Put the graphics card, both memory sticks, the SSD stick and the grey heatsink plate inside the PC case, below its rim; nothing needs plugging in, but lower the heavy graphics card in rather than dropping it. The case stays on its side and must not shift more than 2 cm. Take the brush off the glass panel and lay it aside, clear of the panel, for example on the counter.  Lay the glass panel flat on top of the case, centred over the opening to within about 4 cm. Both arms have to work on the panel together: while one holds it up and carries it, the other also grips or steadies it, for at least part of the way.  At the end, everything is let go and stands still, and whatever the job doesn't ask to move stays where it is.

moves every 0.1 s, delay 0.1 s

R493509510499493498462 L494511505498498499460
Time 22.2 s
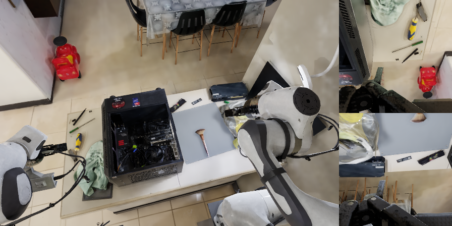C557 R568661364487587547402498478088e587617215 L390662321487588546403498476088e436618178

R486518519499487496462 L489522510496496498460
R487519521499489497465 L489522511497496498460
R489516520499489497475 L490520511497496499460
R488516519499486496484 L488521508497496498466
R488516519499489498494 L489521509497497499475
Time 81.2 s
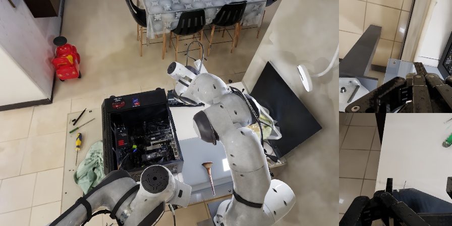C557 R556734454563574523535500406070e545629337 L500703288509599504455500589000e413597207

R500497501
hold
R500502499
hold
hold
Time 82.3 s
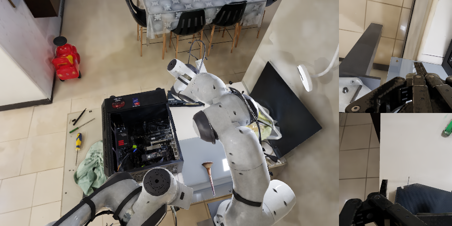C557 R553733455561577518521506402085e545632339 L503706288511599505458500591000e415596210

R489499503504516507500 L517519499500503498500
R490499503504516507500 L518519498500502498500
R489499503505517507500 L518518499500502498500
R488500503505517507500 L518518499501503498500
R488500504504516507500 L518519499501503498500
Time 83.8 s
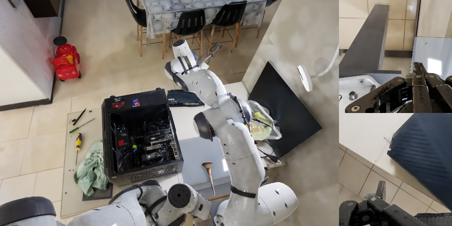C557 R537735460531595497431521431088e548650348 L527734285522597506472500596000e442592244

R489505503504517507500 L515520499
R488506503505516507500 L514521500500502498500
R487507504505516507500 L514521499
R489507503505516508500 L512522500501501498500
R489506503505516508500 L511521500
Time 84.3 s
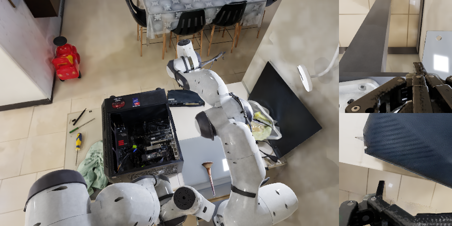C557 R530738463515599499409514461088e550650349 L535746284525597506475501597000e453597258

R490506502505515507500 L508520500500501499500
R491505501503512505500 L505518501
R492504501503509504500 L504515502
R496502500502505503500 L503509500
R497502499501504502500 L503507499
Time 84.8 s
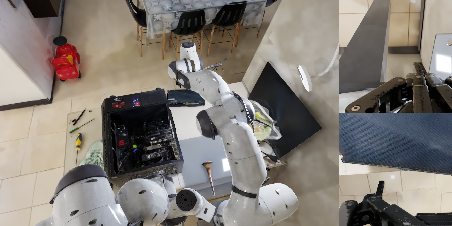C557 R526741464505600504402506484088e550647348 L537754284526596506476501597000e462603262

R496501499501505502500 L502507502
R495501501502505503500 L503509501
R496503500502505503500 L504510500500501499500
R496502500501505502500 L503509500
R496501500501505502500 L502509501
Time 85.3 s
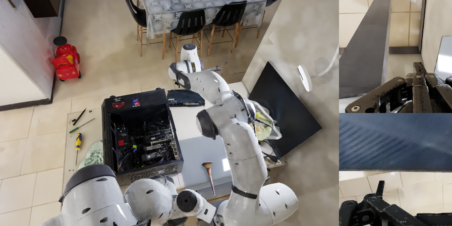C557 R524743465501600506400502493088e550646348 L538758284527596506477501597000e465605263

R496501500501503502500 L502506501
L502502501
hold
R499498499
R500499498
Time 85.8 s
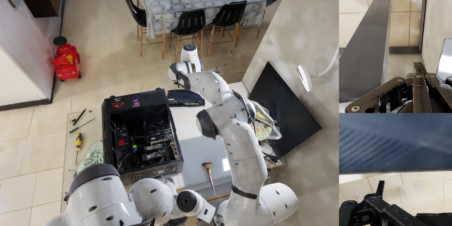C557 R524743465500600507400500497088e550645347 L539759284527596506477501597000e467606264

hold
hold
hold
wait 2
R499508502
R498516503500498500500
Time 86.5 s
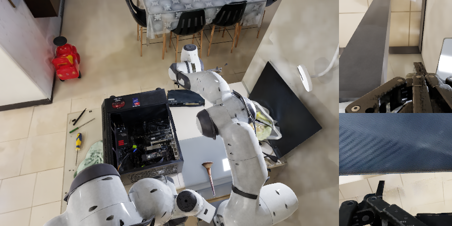C557 R524743464500600507400500497088e550645347 L539759284527596506477500597000e467606264

R498520502
R500516500500498500500
R500506494499496500500
R500501490499494500500
R501500484499495500500
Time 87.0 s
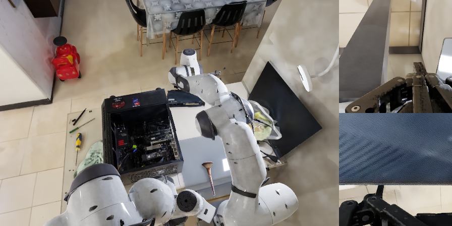C557 R523750463499600506400500491088e550647348 L539759284527596506477501597000e467606264

R503500480498495499500
R504501472497496499500
R504500467497498499500
R505500463498498499500
R505500463498498499500
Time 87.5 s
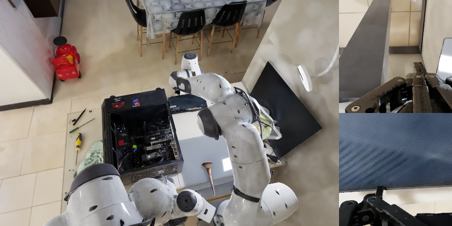C557 R524750451500600502401500484088e550636343 L539759284527596506477501597000e467606264

R505501464498498500500
R506501464497498500500
R505500464497498499500
R505500464497498499500
R504500464498498499500
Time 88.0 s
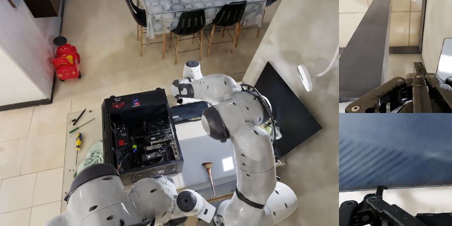C557 R527750432501600497402500480088e552623335 L539759284527596506477501597000e467606264

R506501464498498499500
R505500465498498499500
R505500466497499499500
R505500472
R504500477499499500500
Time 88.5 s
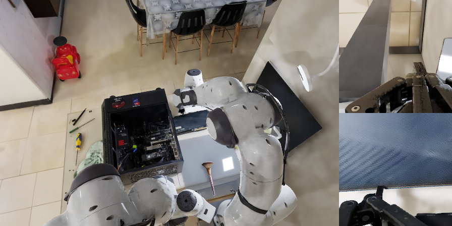C557 R529750415502600493403500477088e553614328 L539759284527596506477501597000e467606264

R503500483
R503500486
R503500489
R503500489
R503500488 L499500500
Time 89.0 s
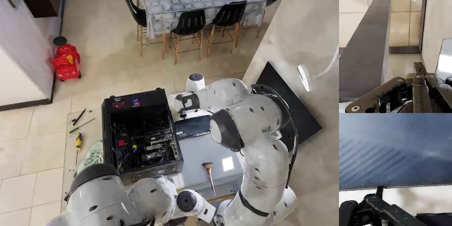C557 R531750406502600492403500477088e555610324 L539759284527596506477501597000e467606264

R503499488
R502496490
R502494489 L498500502
R502493489 L498500503
R503493488497499499500 L498500503
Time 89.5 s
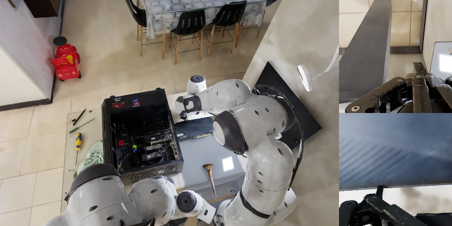C557 R532748403501600493403499477088e556607321 L539759283527596505477501597000e467606264

R503493488497499499500 L497500503
R503493488497500499500 L497500503
R504490486 L497499503
R504487484497499498500 L497499504
R505486481497499498500 L497499504
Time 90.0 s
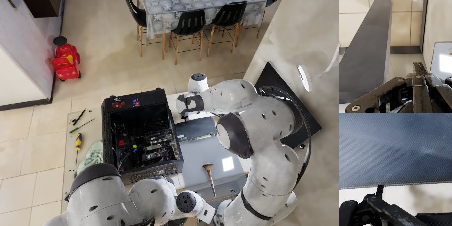C557 R533743400501600492403499477088e558604317 L538760283527596505477501597000e467606264

R505487480497500499500 L497499504
R505489480 L497499504
R505490479 L496499503
R505491479498499498500 L496499503
R505492479497500498500 L496499503
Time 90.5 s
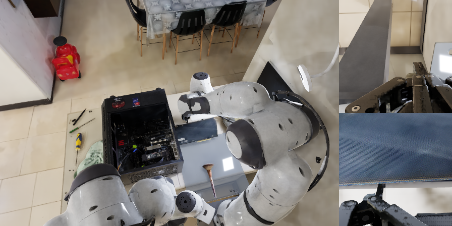C557 R534735392502599490403499476088e562599308 L538760283527596505477501597000e467606264

R506494479497500499500 L497499503
R506495479 L497498503
R506495478 L497498503
R505496480498500499500 L497498503
R504499488 L498499501
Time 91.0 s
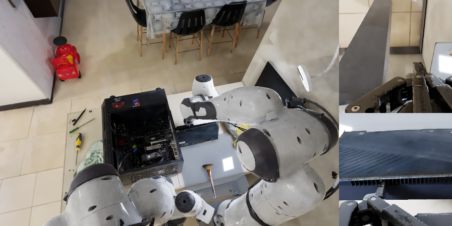C557 R537731382502599487403499476088e565595301 L537759284527596506477501597000e467606264

R503500492
R503499492
R503498490 L499499500
R502498493
R501499496
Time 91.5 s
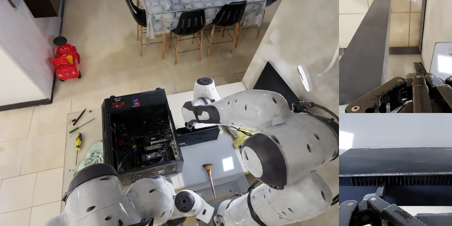C557 R538730377503599485403499476088e567593297 L537759284527596506477501597000e466606264

R501497498 L499500499
R501494498
R501492497
R501495498
hold
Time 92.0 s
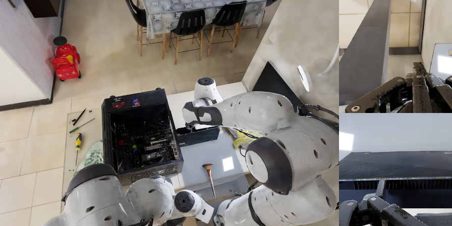C557 R538728375503599486403499476088e568593294 L537759284527596506477500597000e466605264

hold
hold
hold
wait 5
R498501507499501499500
R497501513499503499500
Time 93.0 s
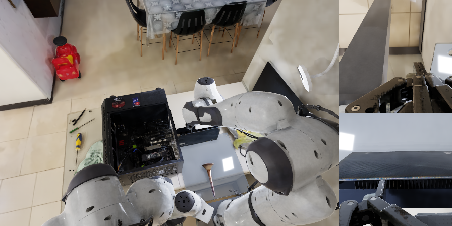C557 R539728376503599486403500476088e569593294 L537759284527596506477501597000e466605264

R497501511499480503500
R499500503499456508500
R501499498498450509500
R501499499498450509500
R500500499498450509500
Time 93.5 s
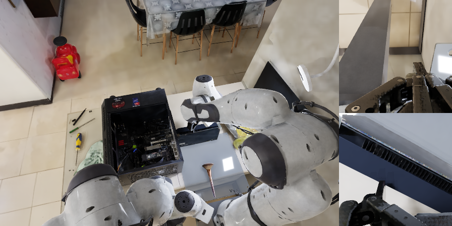C557 R538728379504599485434491426088e567594297 L537759284527596506477501597000e466605264

R500500500498449509500
R501500500498449509500
R500500500498449509500
R500506499499471506500
R501510499500492502500
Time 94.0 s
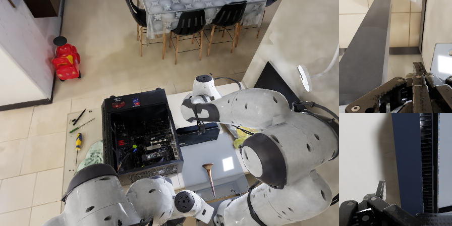C557 R538729379504599484517484403088e567594298 L537759284527596506477501597000e466605264

R501512499
R500506499
R500504499
R500505499
R500508499
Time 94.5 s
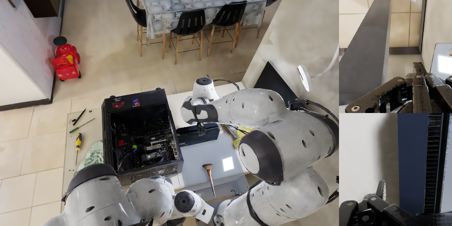C557 R538733378504599485521484404088e566594299 L537759284527596506477501597000e466605264

R500508499
R500506499
R500503499500501501460
R500501500500501501460
R500500500500500501460
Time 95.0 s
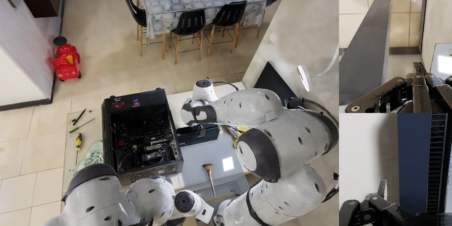C557 R538735378504599485521484404086e565595301 L537759284527596506477501597000e466605264

R500500500500499500460
R500500500500500500460
R500499500500500500460
R500500500500500500460
R500500500500500500460
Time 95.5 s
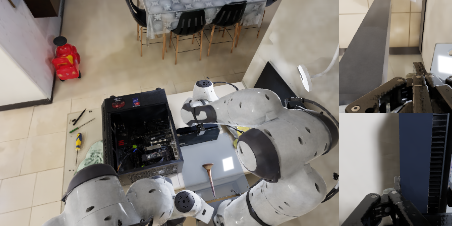C557 R538735378504599484521484404052e566595300 L537759284527596506477501597000e466605264

R500499500500500500460
hold
R502475501
R504451501
R505432501
R506436499
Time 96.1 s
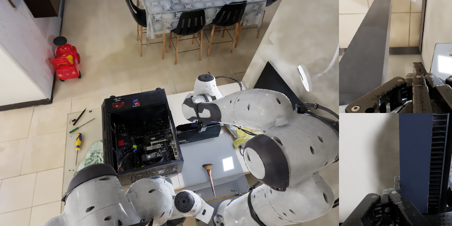C557 R538727379503599485521484404052e568593296 L537759284527596506477501597000e466605264

R505445500
R505444502
R504440501
R503440500
R495450500
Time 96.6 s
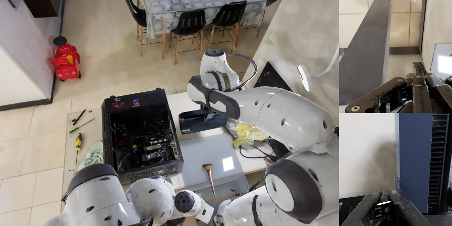C557 R541693379503599485521484403052e575590280 L537759284527596506477501597000e466605264

R488457500501500500490
R475468499
R467474497502500501490
R463485498502500501490
R464493499503500500490
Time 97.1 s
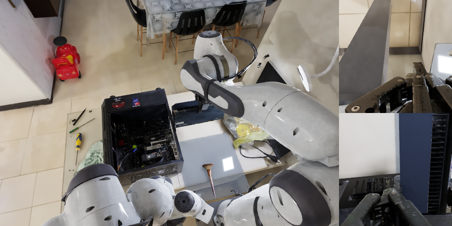C557 R530675378503599487522487403052e575590277 L537759284527596506477501597000e466605264

R465497499
R479497500
R479496500501500501490
R474496500502500501490
R461497498503500501490
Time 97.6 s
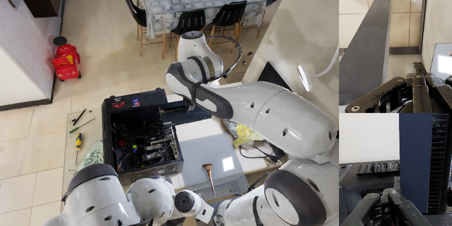C557 R516674377503599490522490403052e572590280 L537759284527596506477501597000e466605264

R472498499
R477497501502501501490
R472496500
R460497497502500501490
R473498499
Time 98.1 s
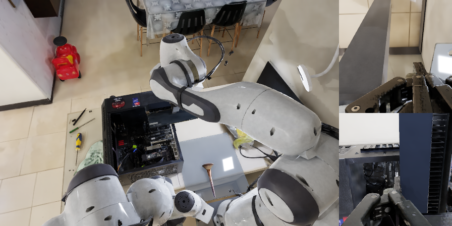C557 R500674375501600494522493403052e569591283 L537759284527596506477501597000e466605264

R477497502502500500490
R473495501503500500490
R461496497503500500490
R474498499
R478498502502500501490
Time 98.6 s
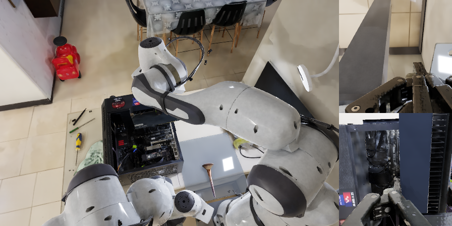C557 R484675374501600497523497403052e563592287 L537759284527596506477501597000e466605264

R472497501
R461498497503500500490
R475499499
R481505502
R478510501502500501490
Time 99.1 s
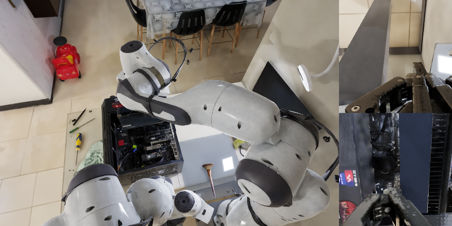C557 R470676373501600499523499403052e558594292 L537759284527596506477501597000e466605264

R476509500
R484517499
R494522502
R494521502
R495524501
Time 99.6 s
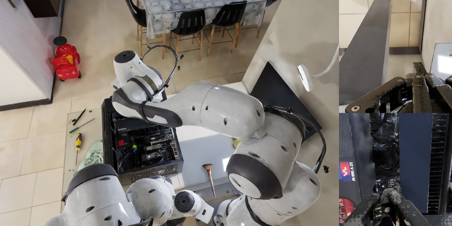C557 R463686373500600500523500403052e554596296 L537759284527596506477501597000e466605264

R499524500
R500527500
R499530501
R498528502
R500526501
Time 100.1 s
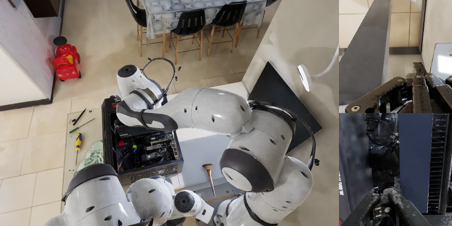C557 R462701373500600500523500403052e551598300 L537759284527596506477501597000e466605264

R499528501
R499527501
R499527501
R499513501
R499508501
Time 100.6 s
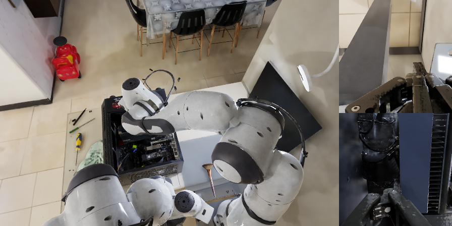C557 R462717373500600500523500403052e547601304 L537759284527596506477501597000e466605264

R499508500
R499514500
R498512502
R499506502
R499503501
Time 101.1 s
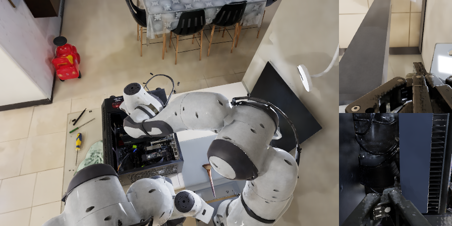C557 R462724373500600501523501403052e546603307 L537759284527596506477501597000e466605264

R499505500
R498506501
R499504501
R499501501
R499501501
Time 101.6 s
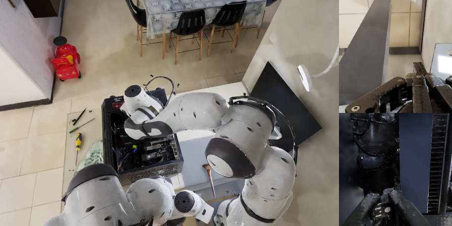C557 R462727373500600501523501403052e545604308 L537759284527596506477501597000e466605264

R499501500
R499500500
R499500500501500500514
R500500500501500500514
R500500500501500500514
R500500500501500500508
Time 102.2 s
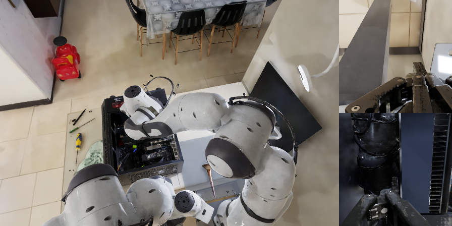C557 R462727373500600501523501403062e545604308 L537759284527596506477501597000e466605264

hold
hold
hold
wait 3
R500476500
R500452500
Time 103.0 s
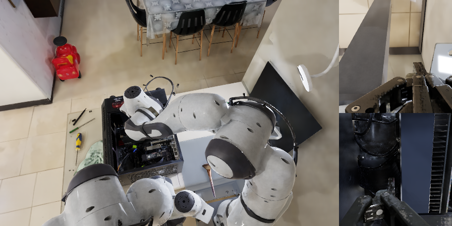C557 R462726373500600502523502403066e545603306 L537759284527596506477501597000e466605264

R503439498499501500500
R505446496
R512464496498504499500
R518469494497508498500
R527481491497510497470
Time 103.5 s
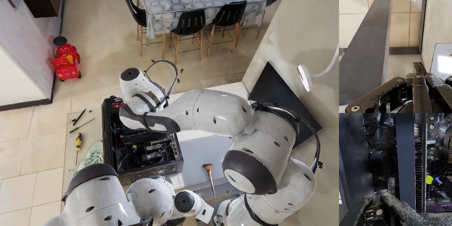C557 R466700372501600502518501402066e553597298 L537759284527596506477501597000e466605264

R531490489497512497470
R525498491498509498473
R524499492498509498483
R529500490497512497492
R532500489497511497500
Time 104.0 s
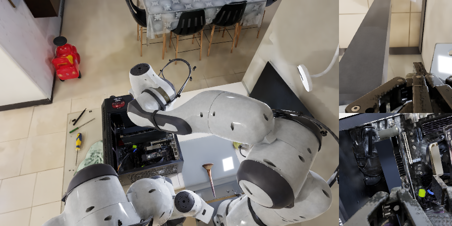C557 R480696368506600497498497400036e559593291 L537759284527596506477501597000e466605264

R531499489498511498500
R531499488498512497500
R530501489497511497500
R529500490497511498500
R531500489497512498500
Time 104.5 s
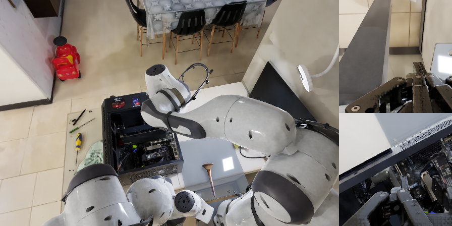C557 R497696363510599491476493403036e566591283 L537759284527596506477501597000e466605264

R531499489498512497500
R530499489498512497500
R530500489498512497500
R531500490497511498500
R530500489497511498500
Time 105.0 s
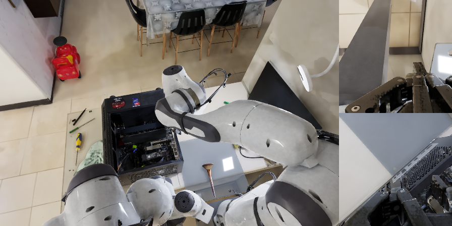C557 R514696358513598484454492412036e572590276 L537759284527596506477501597000e466605264

R531500489497512497500
R529501490498511497500
R529503488498511497500
R529506486498513497500
R524506489498510498500
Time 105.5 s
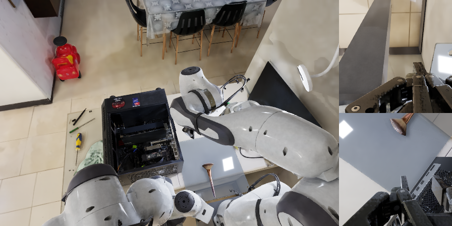C557 R530697352514596477435491425036e576590270 L537759284527596506477501597000e466605264

R522509488498510498500
R523513484497512497500
R519512487498509498500
R515514488499509498500
R515518484498512497500
